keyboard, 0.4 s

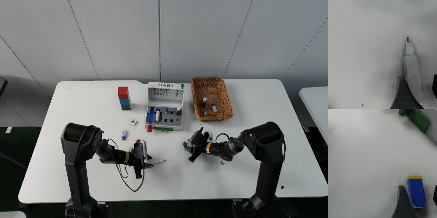R 132 938 402, -61 67 41, 56 1 83, 35. L -57 941 315, 73 67 8, 13 -2 -99, 34. Camera 963, 1 84 55, 100 -1 0

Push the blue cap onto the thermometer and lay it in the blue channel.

R> a4 f7 w3 L> d5 f6
